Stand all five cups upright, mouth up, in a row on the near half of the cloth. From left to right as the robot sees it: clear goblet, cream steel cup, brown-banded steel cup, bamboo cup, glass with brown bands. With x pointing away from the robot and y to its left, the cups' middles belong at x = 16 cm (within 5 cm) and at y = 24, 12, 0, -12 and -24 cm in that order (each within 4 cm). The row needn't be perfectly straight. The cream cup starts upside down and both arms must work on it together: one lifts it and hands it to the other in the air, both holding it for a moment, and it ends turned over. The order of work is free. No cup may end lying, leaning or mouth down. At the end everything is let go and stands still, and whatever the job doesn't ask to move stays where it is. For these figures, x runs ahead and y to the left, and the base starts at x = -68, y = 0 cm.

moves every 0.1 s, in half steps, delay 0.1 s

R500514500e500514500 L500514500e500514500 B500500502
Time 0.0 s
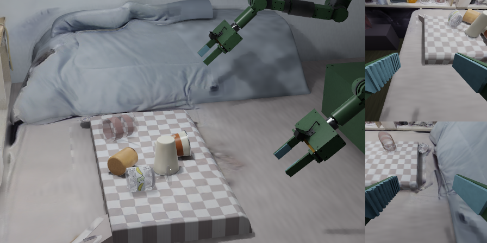C525 R520681796428569487480497598086e652645826 L568690604425565488482498598086e705647623 E500548

R498528500e498528500 L496524497e498528502
R498536500e498536500 L496530499e498536502
R498536500e500536500 L498532500e500536502
R498536498e500536500 L498534498e500536502
R500536500e500536500 L498534498e500536500
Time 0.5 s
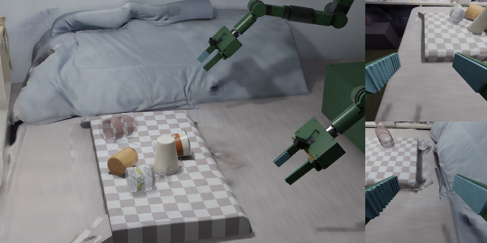C525 R520689796428569487480497598086e652652826 L567699604425565488482498598086e705654623 E500548

R500536500e500536500 L498532500e500536500
R498524500e498524502 L498520500e500524502
R498512500e498512502 L498510500e500512502
R500506500e500506500 L498504500e500506502
R500504500e500508500 L498502500e500508500
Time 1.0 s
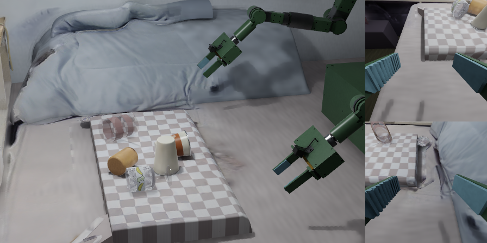C525 R520693796428569487480497598086e652656826 L567703604425565488482498598086e705658623 E500548

R498506500e498510500 L498502498e498510500
R498506500e498512500 L498502498e498512502
R498506498e498510500 L498504500e498510502
R500504500e500506502 L498504500e498508500
R500506500e500508502 Le498510500
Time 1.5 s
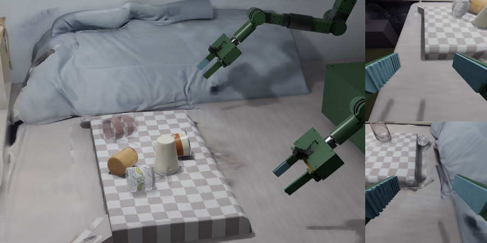C525 R520694796428569487480497598086e652658826 L568704604425565488482498598086e705659623 E500548

R498506500e498510500 L498504498e498512500
R498506500e498508500 L498504500e498510502
R500506500e500506500 L498502500e498508502
R498506500e498508500 L498502500e498508502
R498506500e498510500 L498502498e498510500
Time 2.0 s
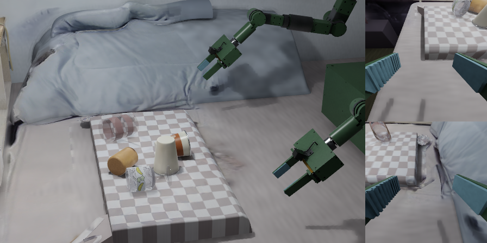C525 R520696796428569487480497598086e652659826 L567705604425565488482498598086e705660623 E500548

R498504500e498512502 L498504498e498512500
R500504500e500508502 Le498508502
Re500504500 Le498504502
Re498504500 Le498504500
Re498502500 Le498504500
Re498502502 Le498504502
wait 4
B505501500
B510502500
B514502500
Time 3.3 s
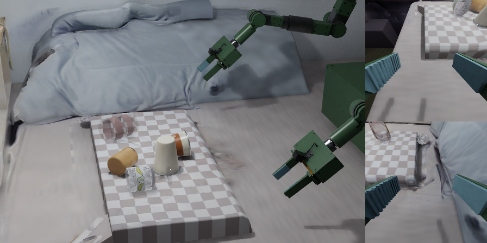C525 R519696795428569487480497598086e651660826 L567706603425565487482498598086e704661623 E500548

B518503500
B519504500
B519504500
B519504500
B519504500
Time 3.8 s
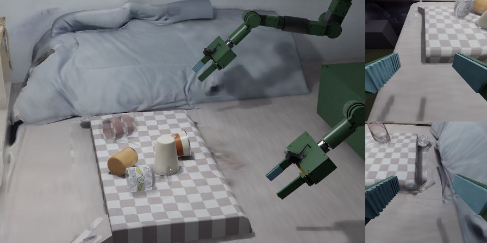C525 R514696794428569487480497598086e646660824 L561706601425565487481498598086e699661621 E500548

B519504500
B519504500
B519504500
B519504500
B518504500
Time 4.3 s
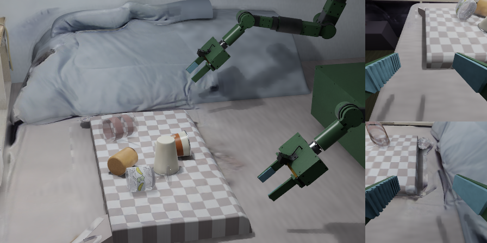C525 R508696791428569487480497598086e640660822 L556706599425565487481498598086e693661619 E500548

B518504500
B518504500
B519504500
B519504500
B519504500
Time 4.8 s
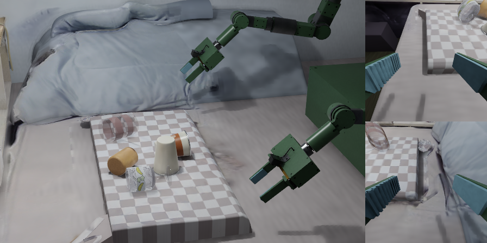C525 R502696789428569487480497598086e634660820 L550706597425565487481498598086e687661617 E500548

B519504500
B519504500
B519504500
B519504500
B519504500
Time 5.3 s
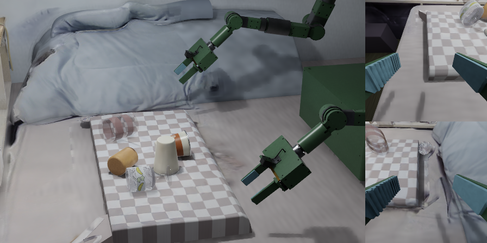C525 R496696787428569487480497598086e628660818 L543706595425565487481498598086e681661615 E500548

B519504500
B519504500
B519504500
B519504500
B519504500
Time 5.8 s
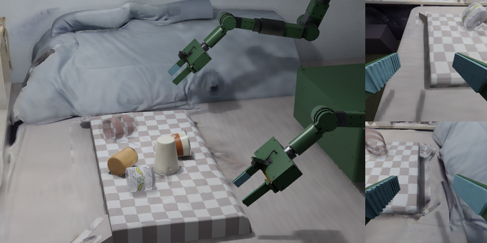C525 R490696785428569487480497598086e622660816 L537706593425565487481498598086e675661612 E500548

B519504500
B519504500
B519504500
B519504500
B519504500
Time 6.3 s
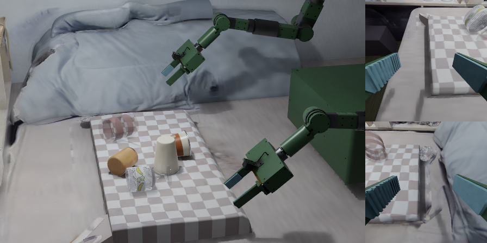C525 R484696783428569487480497598086e616660813 L532706590425565487481498598086e669661610 E500548

B519504500
B519504500
B518504500
B518505500
B518505500
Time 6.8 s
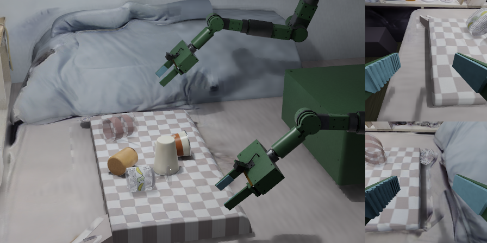C525 R478696780428569487480497598086e610660811 L526706588425565487481498598086e663661608 E500548

B519504500
B519504500
B519504500
B519504500
B519504500
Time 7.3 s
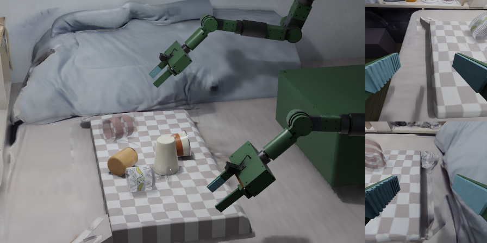C525 R473696778428569487480497598086e605660809 L521706586425565487481498598086e658661606 E500548

B519504500
B519504500
B519504500
B519504500
B519504500
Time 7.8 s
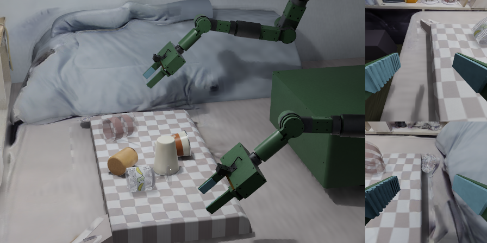C525 R466696776428569487480497598086e599660807 L514706584425565487481498598086e652661604 E500548

B519504500
B519504500
B519504500
B519504500
B519504500
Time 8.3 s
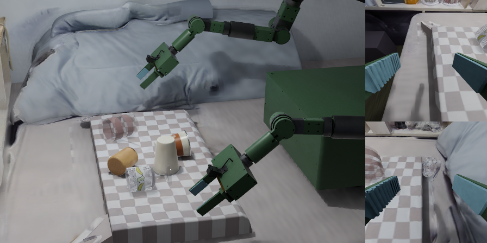C525 R460696774428569487480497598086e593660805 L508706582425565487481498598086e646661602 E500548

B519504500
B519504500
B519504500
B519504500
B518504500
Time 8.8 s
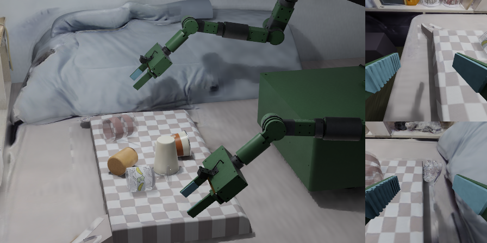C525 R454696772428569487480497598086e587660803 L502706579425565487481498598086e640661599 E500548

B518504500
B518504500
B519504500
B519504500
B519504500
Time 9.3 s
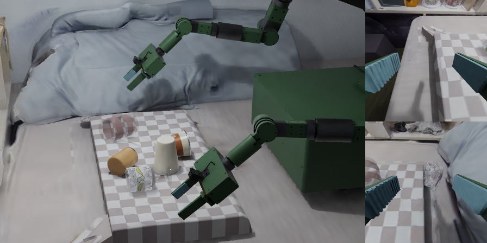C525 R449696770428569487480497598086e582660801 L497706578425565487481498598086e635661597 E500548

B519504500
B519504500
B519504500
B519504500
B519504500
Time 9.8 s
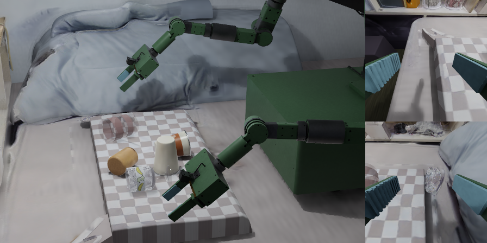C525 R443696768428569487480497598086e576660799 L491706575425565487481498598086e629661595 E500548

B519504500
B519504500
B519505500
B519505500
B519504500
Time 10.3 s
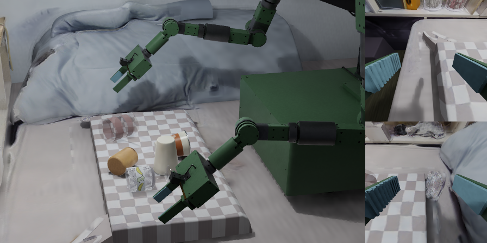C525 R437696765428569487480497598086e569660796 L485706573425565487481498598086e622661593 E500548

B519504500
B519504500
B514503500
B509503500
hold
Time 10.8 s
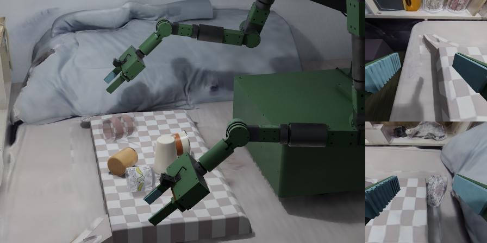C525 R432696764428569487480497598086e565660794 L480706571425565487481498598086e618661592 E500548

hold
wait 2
L500498508
L503498517
L506490552497504495500
L511482580496508491500
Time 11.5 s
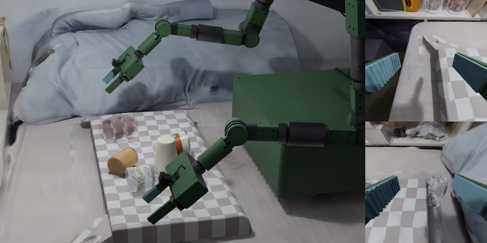C525 R432696763428569487480497598086e564660794 L480705575426566487482499598086e617661594 E500548

L510474602494514487500
L513472611491520482500
L513468611490524480500
L513466607488526477500
L512468604488528477500
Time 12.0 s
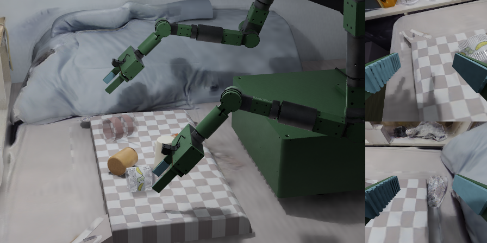C525 R432696763428569487480497598086e564660794 L485697606439579495504510599086e609661603 E500548

L510468602490530478500
L511470600492534478500
L511470600492536478500
L509470598494536476500
L509472598496538477500
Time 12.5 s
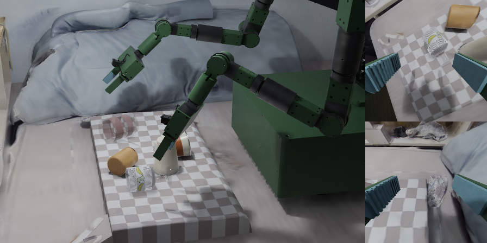C525 R432696763428569487480497598086e564660794 L488690632457590506538512592086e593658608 E500548

L508476595496540479500
L510480596498540479500
L508488595500540480500
L508498595502542482500e431470507
L502514570503530486500e451478492
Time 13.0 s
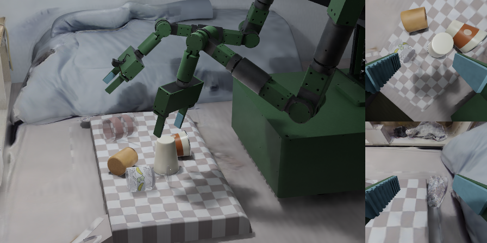C525 R432696763428569487480497598086e564660794 L491687657479596518570502571086e578653613 E500548

L498528542502518492500
L498522520501508496500
L498512508
L500506502e495500485
Le495500485
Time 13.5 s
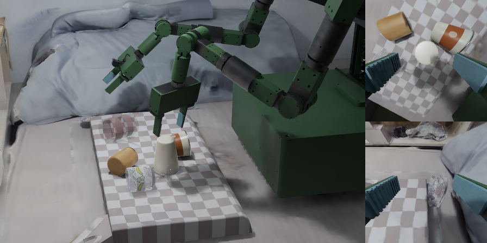C525 R432696763428569487480497598086e564660794 L491691662483597519574500567086e573651612 E500548

hold
hold
hold
L500506502
L498514500
L494538501
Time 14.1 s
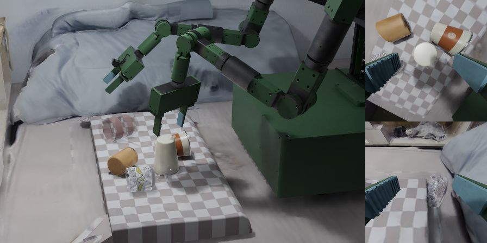C525 R432696763428569487480497598086e564660794 L490692662483597519574500567086e572651611 E500548

L491560502
L493568505e504504482
L495566505e499502484
L498552502
L497536504
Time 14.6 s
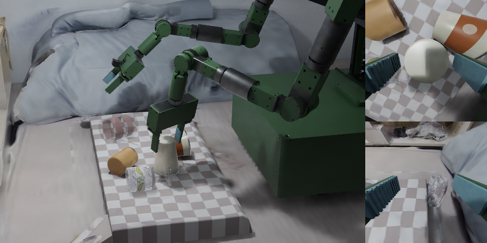C525 R432696763428569487480497598086e564660794 L488708662483597519574500567086e573651609 E500548

L498520502
L500510500
L500504500500500500460
L500502502500500500460
L500502500500500500460e494498489
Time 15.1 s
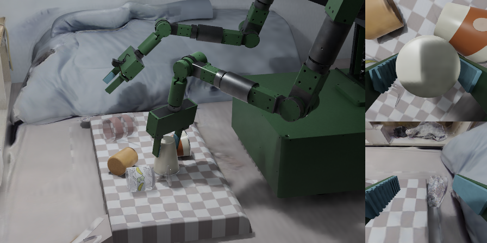C525 R432696763428569487480497598086e564660794 L488710663483597519574500567066e573651608 E500548

L500502500500500500460e493498486
L500502498500500500460
L500500500500500500460
hold
R503500495500500500460 L500494498
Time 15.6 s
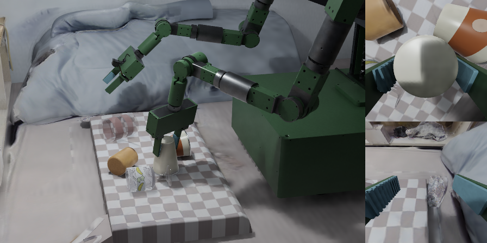C525 R432696763428568487480497598078e565660794 L488710663483597519574500567066e572651607 E500548

R506500491500498500460 L498488498
R514496478500496498472 L499468494
R523494466500496498491 L498446491
R537490448497488495500 L494416487502498500490
R547488438495480493500 L491394484506496501490
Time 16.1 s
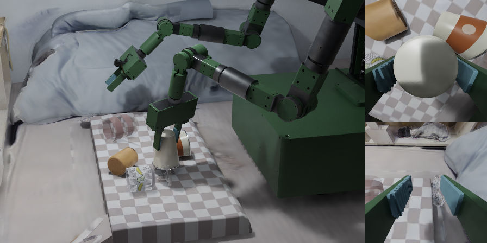C525 R438694754431570481473499596044e566660794 L488696661483596520574499568066e572651606 E500548

R553484429494468491500 L486396487523490507490
R558482426492460490500 L486410489539484510490
R557482428487456491500 L489440492551478510490
R557482428485454493500 L491458496557476509490
R556482432482452496500 L494478499562478506490e575532482
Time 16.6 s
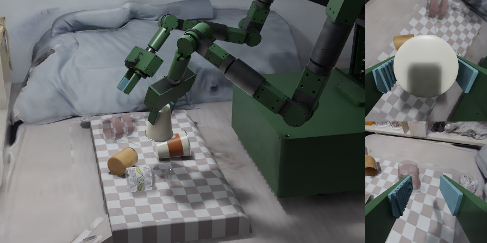C525 R454690734450571450438511578044e565659800 L484678659469579553562474574066e580654602 E500548

R554482431480450500500 L492486500564480505490e574528488
R552484433477452504500 L492494498565482501490
R550482434475454505500 L492496500567484499490
R550482434472456509500 L491500502568486497490
R550482434467458512500 L491502502568488497490
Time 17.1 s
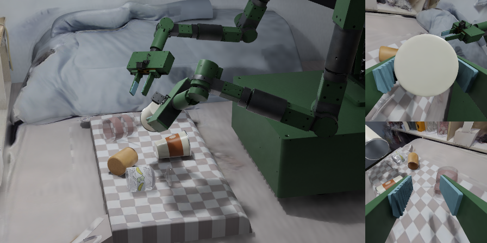C525 R466686718473556422412519544044e563658803 L482676658459541582554438557066e592658602 E500548

R548482434464462515500 L491504502568492495490
R546482432462464517500 L490508500568496495490
R547482430460466518500 L488504498560498496490
R545480429459470520500 L488502500552500496490
R541482425459476520500 L490500498531502498490
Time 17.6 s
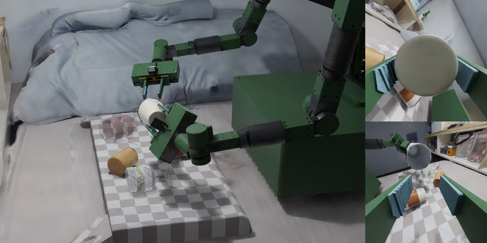C525 R479681700497522403401510506044e561659794 L480679659456493590549415517066e591658605 E500548

R540484420459480520500 L492496498513502498490
R528488430473488513500 L494494499
R515490444484494507500 L498496500
R509494467491496504500
R503498484
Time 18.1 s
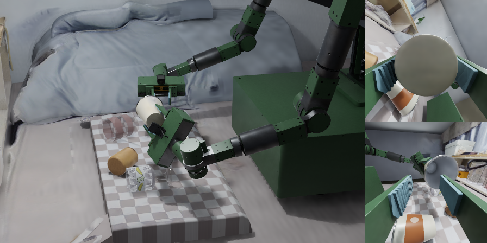C525 R486679685506501400400498494044e559659781 L479679658457488590549413512066e587656605 E500548

R501500494
hold
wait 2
R500500492
R501502484
R502502460
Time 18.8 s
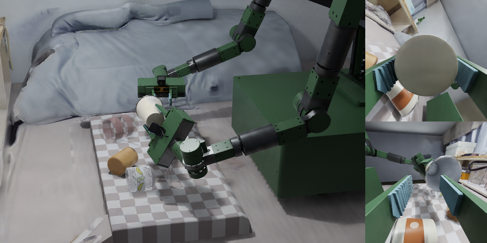C525 R486678683506500400400498494044e558659778 L479679658457488590549413512066e587656605 E500548

R505504436
R506502440
R503502454
R501500474
R500500488
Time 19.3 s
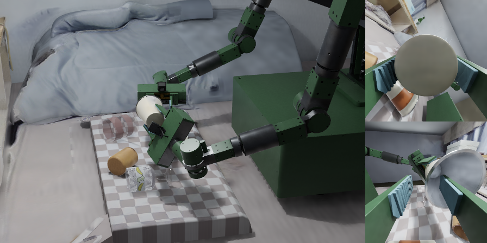C525 R486679670506500400400498494044e557658771 L479679658457488590549413512066e587656605 E500548

R501502496500502500460
R500500498500502500460
R500500500500500500472
R500500500500500500492
R500500500500500502494
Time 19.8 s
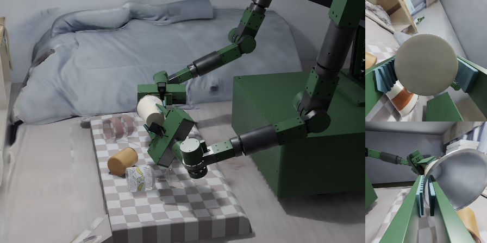C525 R486679670505500400400499495007e557658771 L480679659457488590549414512066e587656605 E500548

R500502500500500502494
R500500500500500500494
hold
hold
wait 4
L500502500500500500521
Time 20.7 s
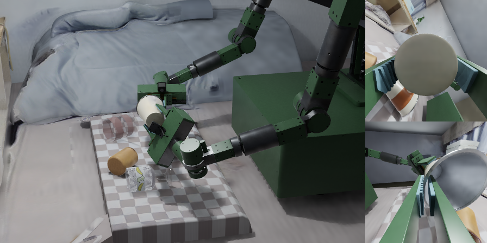C525 R486679670506500400400499495007e557658771 L480679659457488590549414512066e587656605 E500548

L500502500500500500521
L500500498500500500515
L500500500
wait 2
L501500494
L502502490
L505502474
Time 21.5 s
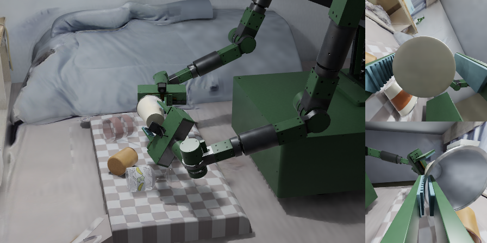C525 R487679670506500400400498494006e558658771 L480679657457488590549413511085e587657603 E500548

L508500459
R504506499502500502495 L514500440
R507510497 L516502430
R522522494515498515495 L508512440483500484500
R531530490531498531495 L501520455465504471500
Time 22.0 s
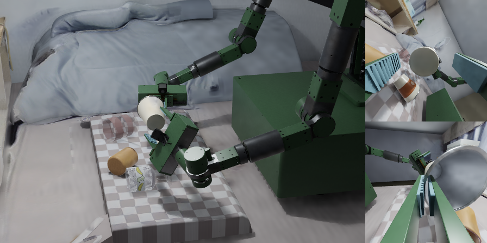C525 R489682668505509401401490494006e560658773 L482680642457498590541411518085e589657594 E500548

R535532489539496538495 L496526471454504464500
R535532491544492543495 L492530478449504459500
R532528492546488544495 L491530484449502461500
R528526493548486544495 L489530484449502461500
R525524495549480542495 L487528483449500461500
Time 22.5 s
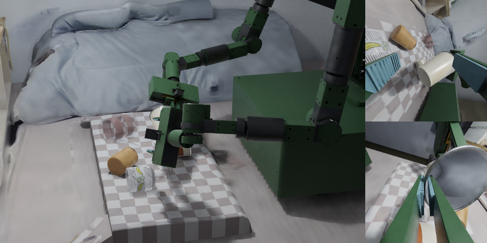C525 R498689666504546411410462476006e561659777 L481687638468547582511416553086e586654585 E500548

R524520494547476540495 L485526483449500461500
R522518494547474540495 L487526483447500461500
R522518492547472538495 L485526483447498461500
R522516492549468532495 L483526484448498463500
R520516494549466530495 L481526484448498465500
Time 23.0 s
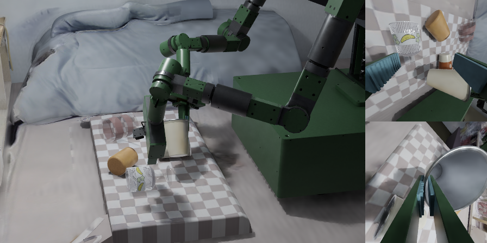C525 R505696665501584445440457433006e548655772 L477696632496590543482457588086e563643585 E500548

R518514491549464528495 L480524486455498471500
R520514492550464524495 L482522488462498476500
R518512493543466519495 L487514491478498486500
R514510493538470514495 L491506496493500495500
R507506495523482507495 L496504497
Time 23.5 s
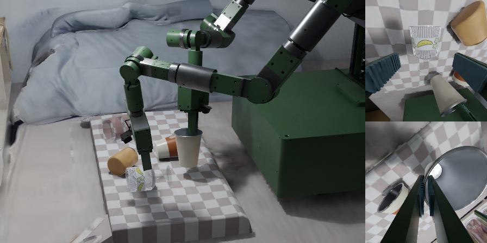C525 R510700664496598481469481407006e537647758 L474701630510597522476481595086e548632592 E500548

R503502495510492502495
hold
hold
hold
hold
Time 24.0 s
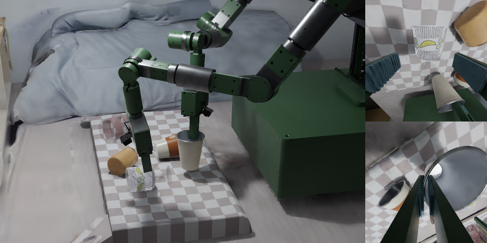C525 R510701663496599484471484406006e535645754 L475701629510597522475481595086e548632592 E500548

R500510500
R500520500
R498530498
R498534498
R500524500
R500512500
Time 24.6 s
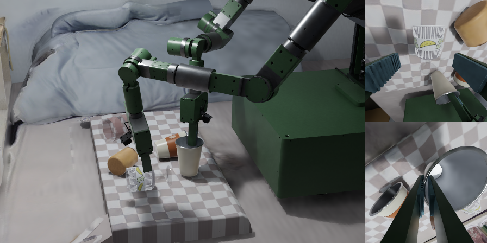C525 R510706663496599484472484406006e536646754 L475701629510597522475481595086e548632592 E500548

R500504500
hold
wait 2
R500502500500498500529
R500500500500500500529
R500500500500500500518
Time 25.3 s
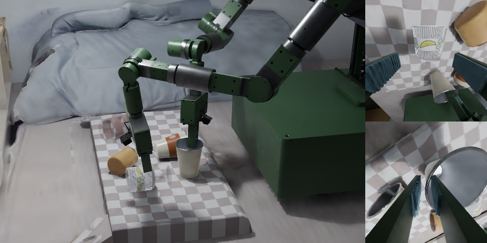C525 R509707663496599484472483405034e536646754 L475701629510597522475481595086e548632592 E500548

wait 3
R500496500
R500490500
R502472502
R501454506
R495440513499496504500
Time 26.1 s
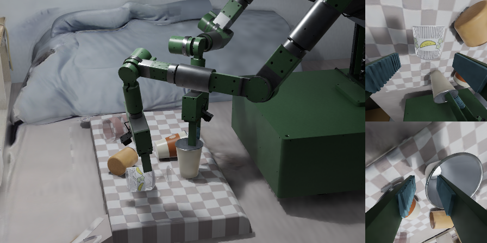C525 R510700664495599484473483405034e534645757 L475701629510597522475481595086e548632592 E500548

R491434523499492504500
R468460549498474512540
R447490573496458518540
R438516587500456520536
R438524583500456522516
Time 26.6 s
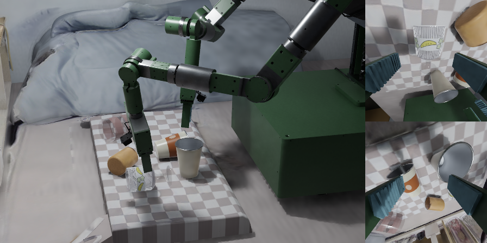C525 R501694677489597480502480402082e528645768 L475701629510597522475481595086e548632592 E500548

R450530563499466516500
R464534546500478512500
R482524521501488506500e514512521
R493512507e518512502
R502506500
